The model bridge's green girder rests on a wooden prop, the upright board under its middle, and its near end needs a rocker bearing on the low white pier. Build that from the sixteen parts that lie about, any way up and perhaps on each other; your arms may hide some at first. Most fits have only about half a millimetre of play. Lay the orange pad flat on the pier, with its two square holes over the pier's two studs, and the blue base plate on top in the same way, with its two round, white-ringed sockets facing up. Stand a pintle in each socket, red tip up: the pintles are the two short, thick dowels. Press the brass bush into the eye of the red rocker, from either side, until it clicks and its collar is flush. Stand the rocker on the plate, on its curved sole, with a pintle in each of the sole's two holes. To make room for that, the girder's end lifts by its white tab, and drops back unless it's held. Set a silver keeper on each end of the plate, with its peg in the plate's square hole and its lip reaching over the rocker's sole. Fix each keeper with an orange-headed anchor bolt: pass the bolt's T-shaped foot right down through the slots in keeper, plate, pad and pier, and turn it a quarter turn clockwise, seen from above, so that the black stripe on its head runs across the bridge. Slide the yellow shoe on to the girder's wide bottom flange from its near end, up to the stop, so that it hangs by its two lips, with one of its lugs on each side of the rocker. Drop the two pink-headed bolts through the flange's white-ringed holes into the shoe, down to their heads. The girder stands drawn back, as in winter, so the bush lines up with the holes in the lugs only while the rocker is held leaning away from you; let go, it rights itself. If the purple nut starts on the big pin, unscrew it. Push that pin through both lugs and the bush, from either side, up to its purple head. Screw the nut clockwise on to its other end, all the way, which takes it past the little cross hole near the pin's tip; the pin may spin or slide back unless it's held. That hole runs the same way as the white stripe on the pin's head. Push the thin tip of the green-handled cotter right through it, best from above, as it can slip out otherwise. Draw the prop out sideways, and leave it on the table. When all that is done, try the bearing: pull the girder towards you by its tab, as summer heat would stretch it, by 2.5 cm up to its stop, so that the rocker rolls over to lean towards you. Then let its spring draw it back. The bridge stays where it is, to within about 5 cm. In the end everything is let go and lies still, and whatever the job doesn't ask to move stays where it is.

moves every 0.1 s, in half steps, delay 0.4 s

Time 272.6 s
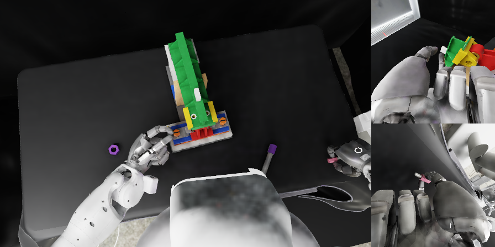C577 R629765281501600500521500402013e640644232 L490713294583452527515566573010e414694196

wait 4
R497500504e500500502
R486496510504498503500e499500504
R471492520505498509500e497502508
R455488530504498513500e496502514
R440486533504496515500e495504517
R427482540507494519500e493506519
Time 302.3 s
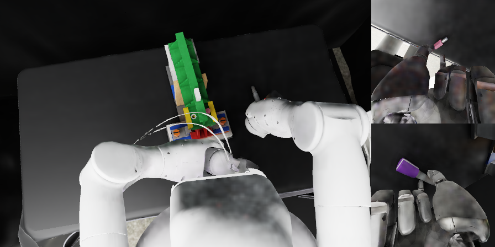C577 R570771331484598507409489460027e571650284 L544766261501600500600500490026e458674264

L502522498
L500520498e520496503
L500520498e521496505
L502514500
L502512498
L502508500500500500479
L500502500500500500479
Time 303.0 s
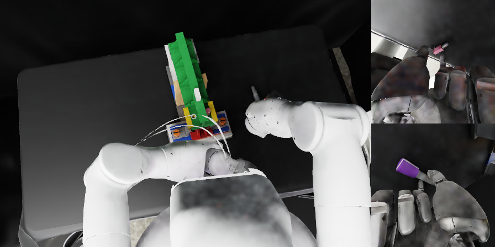C577 R570771331484598507409489460027e571650284 L543771262500600500600500490026e460675264

hold
hold
hold
L500490498500500500504
L500478498
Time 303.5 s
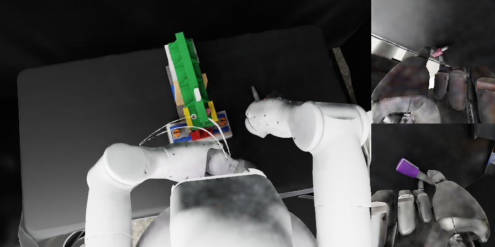C577 R570771331484598507409489460027e571650284 L544773262500600500600500490013e462675264

L500474502
L500472502
L500472502
L500484502
L500484502
L500476500e499478508
L500472502e497476508
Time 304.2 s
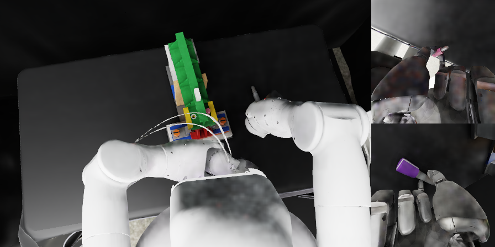C577 R570771331484598507409489460027e571650284 L544767261501600500599499490013e460672265

L500472502
L498474502
L498484500
L500482500
L500474500
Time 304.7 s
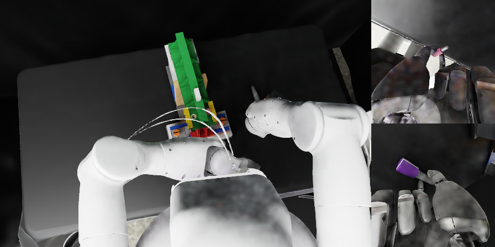C577 R570771331484598507409489460027e571650284 L544761261501600500600499490013e458667267

L500472502
L498474502
L498474500
L500472500
L500476502
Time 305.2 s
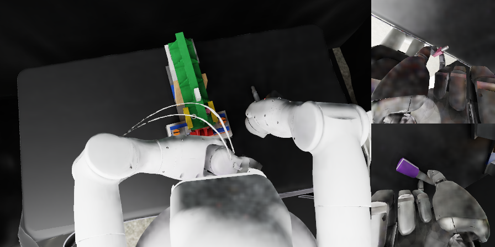C577 R570771331484598507409489460027e571650284 L544755261501600500600499490013e456663267

L500490502
hold
hold
hold
L507496493496500497500e498506498
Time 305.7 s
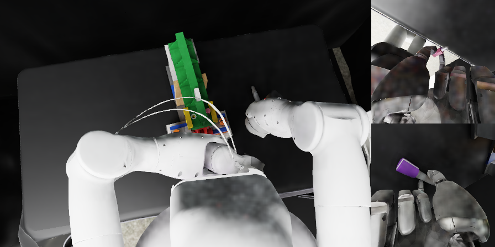C577 R570771331484598507409489460027e571650284 L544748262501600501600499490013e454660268

L528482478486496486500e489522494
L552460463476488470500e476540486
L567438460468482457500e467558475
L574414469462474446500e459572463
L567392486457466439500e453582450
L544382515455460435500e449586436
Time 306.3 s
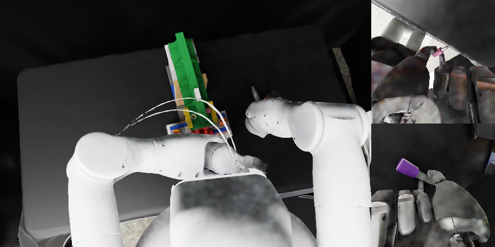C577 R570771331484598507409489460027e571650284 L548745258509599493599491493013e453664266

L515380549456454433500e447586421
L478388578457446435500e447578409
L439408596460442441500e446568401
L405434607465440448500e449554395
L379458605470440455500e453542394
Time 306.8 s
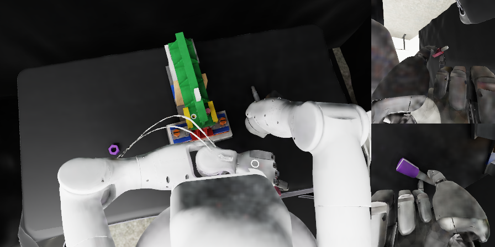C577 R570771331484598507409489460027e571650284 L564717257565570472575444534013e441683253

L365480593475442462500e457526398
L361494576480446471500e461514407
L370504555485454480500e468504420
L389506540490462486500e473498435
L417506524493472491500e481496453
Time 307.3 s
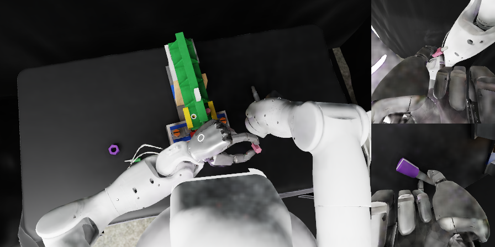C577 R570771331484598507409489460027e571650284 L546696281597524500516437576013e428698229

L452506511497484495500e490496474
L483504504498494498500e495498491
hold
hold
hold
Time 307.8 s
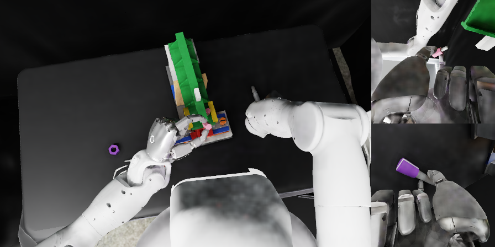C577 R570771331484598507409489460027e571650284 L513696296592508537472448581013e420699210

hold
L491514521483492489500e516516490
L469556560445476463500e554548462
L451604571417466445500e585566436
L459600540432472453500e573548442
L484548510473490480500e532518473
L500510500495500495500
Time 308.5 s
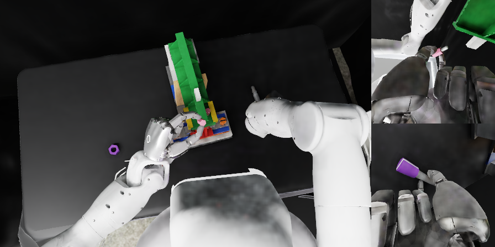C577 R570771331484598507409489460027e571650284 L509699301590505544461461584013e422701207

hold
hold
hold
L504500501
L506502501
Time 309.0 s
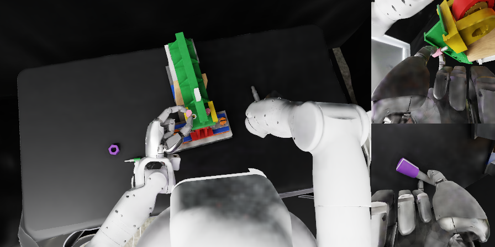C577 R570771331484598507409489460027e571650284 L502714309583501556444505583013e434710198

L506504501
L506504501
L506502503
L506502503
L506502501
L506504501e515508496
L506504503e517508496
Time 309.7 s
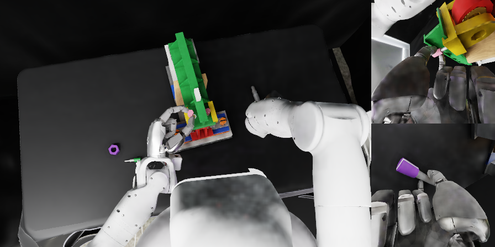C577 R570771331484598507409489460027e571650284 L504715309583501555445505583013e435710198

L508504501
L506502501
hold
hold
hold
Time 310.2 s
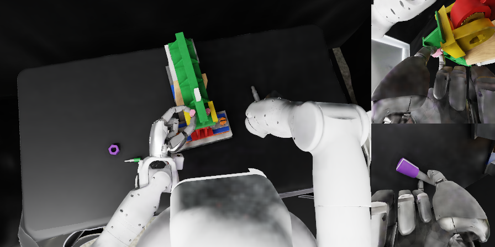C577 R570771331484598507409489460027e571650284 L505716309583501555445505583013e438712198

hold
L500500498
L503504496
L502504498
L500504500
L500504500
L500504500
L500504500
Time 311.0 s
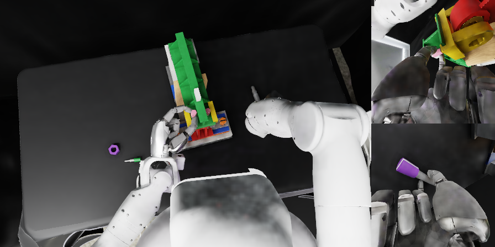C577 R570771331484598507409489460027e571650284 L506716309583501555445505583013e438712198

L500504500
L500504500
L500504500
hold
hold
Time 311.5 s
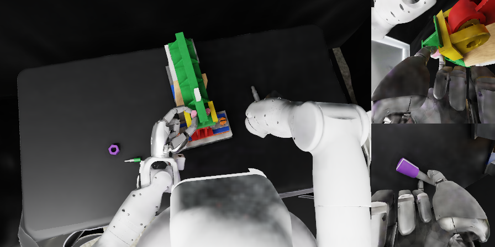C577 R570771331484598507409489460027e571650284 L506717309583501555445505583013e439712198

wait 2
L500504500
L500508500
L500508500
L500506500
L500504500500500500514
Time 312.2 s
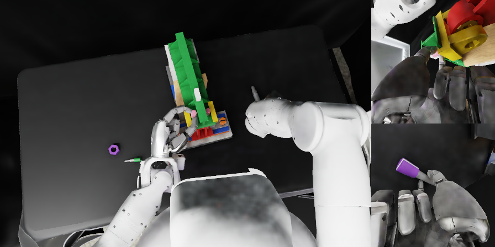C577 R570771331484598507409489460027e571650284 L506718309583501555445505583013e439712198

L500502500500500500511
hold
hold
hold
hold
